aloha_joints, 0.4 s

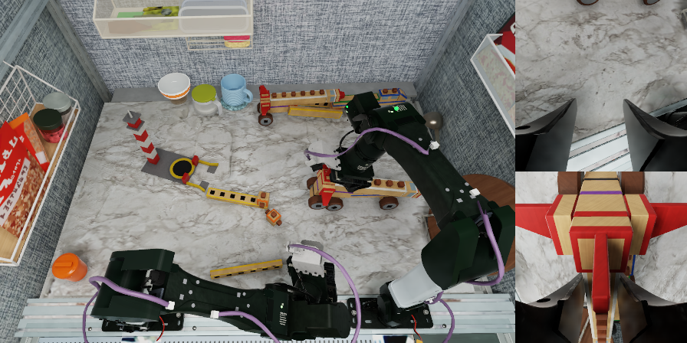R joints 16 91 88 -80 -16 -74, 279 -212 176, 3 30 -95, 100 0 3, 32. L joints -96 106 65 -11 -58 -69, 84 -135 102, 82 -42 -40, -29 -89 35, 49. Camera -117 3 859, 54 1 -84, -1 -100 -2
[-1.682, 1.842, 1.139, -0.189, -1.018, -1.198, 0.57, 0.271, 1.597, 1.529, -1.391, -0.282, -1.286, 0.38]

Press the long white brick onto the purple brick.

[-1.682, 1.842, 1.139, -0.189, -1.018, -1.198, 0.58, 0.273, 1.884, 1.875, -1.469, -0.316, -1.280, 0.00]
